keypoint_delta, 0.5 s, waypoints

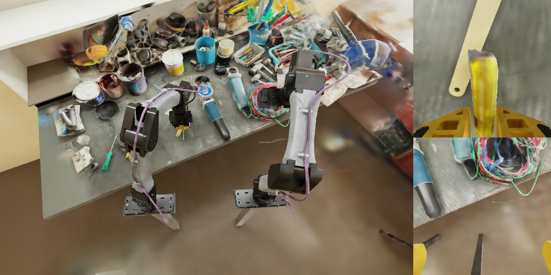R 238 617 480, -4 90 44, 100 2 4, 93. L -128 867 534, 0 100 -1, 100 0 6, 16. Camera 925, -2 88 48, 100 2 0

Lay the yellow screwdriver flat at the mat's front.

R500500500 L542513503483501494514501503
